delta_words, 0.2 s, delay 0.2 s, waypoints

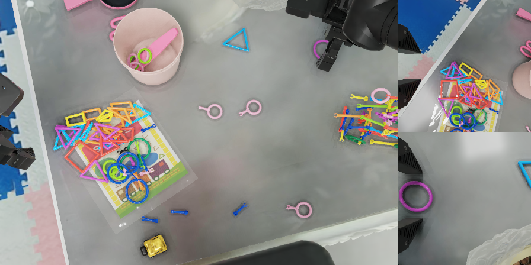R 286 1099 428, -1 100 -1, 30 1 95, 71. L -330 916 173, 1 98 18, 76 11 -64, 41. Camera 1110, 0 98 21, 100 0 0

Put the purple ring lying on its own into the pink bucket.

R down 3 away 1 tipaway 0 close 41 L right 0 tipaway 0 open 1
